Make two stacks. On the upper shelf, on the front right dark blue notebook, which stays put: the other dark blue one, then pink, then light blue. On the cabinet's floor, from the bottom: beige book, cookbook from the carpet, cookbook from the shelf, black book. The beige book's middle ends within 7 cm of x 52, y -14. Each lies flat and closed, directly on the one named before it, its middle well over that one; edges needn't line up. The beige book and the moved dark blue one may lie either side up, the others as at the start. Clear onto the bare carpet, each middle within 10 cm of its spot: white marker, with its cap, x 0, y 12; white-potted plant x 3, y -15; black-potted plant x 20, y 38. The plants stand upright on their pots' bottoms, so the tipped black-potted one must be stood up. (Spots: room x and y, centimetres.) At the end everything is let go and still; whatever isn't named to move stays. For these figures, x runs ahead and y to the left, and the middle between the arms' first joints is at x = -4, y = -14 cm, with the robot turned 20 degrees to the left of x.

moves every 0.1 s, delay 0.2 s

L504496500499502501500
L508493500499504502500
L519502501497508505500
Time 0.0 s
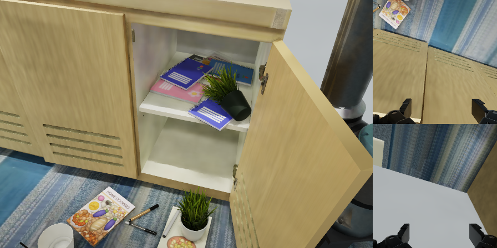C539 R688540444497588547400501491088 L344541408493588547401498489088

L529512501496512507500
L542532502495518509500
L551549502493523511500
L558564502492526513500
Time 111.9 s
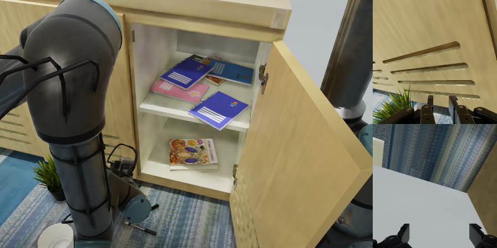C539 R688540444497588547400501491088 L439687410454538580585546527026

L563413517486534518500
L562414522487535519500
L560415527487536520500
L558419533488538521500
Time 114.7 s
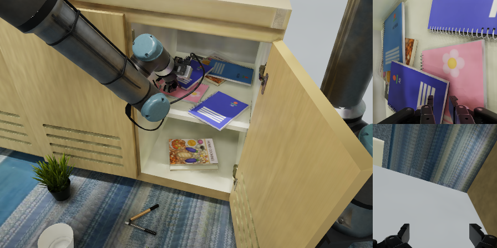C539 R688540444497588547400501491088 L500632470531570564471571436026

hold
L500500500
L501501501
L501501501
L502502502
L502503502
L502503502
L501503502
L501503502
L501503502
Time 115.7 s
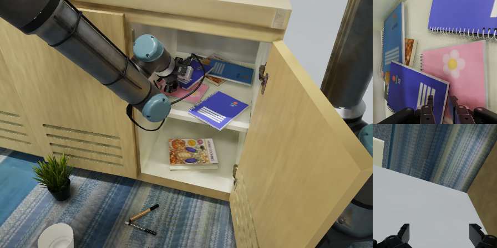C539 R688540444497588547400501491088 L501633471531570564471571436026

L501503502
L502503502
L502503502
L501503502
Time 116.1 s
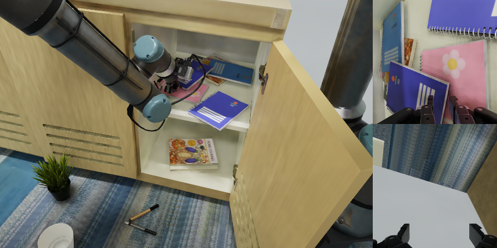C539 R688540444497588547400501491088 L501633471531570564471571436026

L501503502
L501503502
L501503502
L501503502
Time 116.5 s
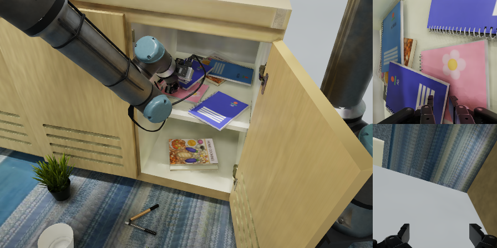C539 R688540444497588547400501491088 L502634472531570564471571436026

L501503502
L501503501
L501503501
L501504501
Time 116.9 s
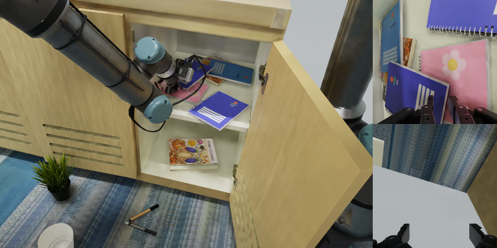C539 R688540444497588547400501491088 L502635472531570564471571436026

L501504501
L501504501
L501504501
L500503500
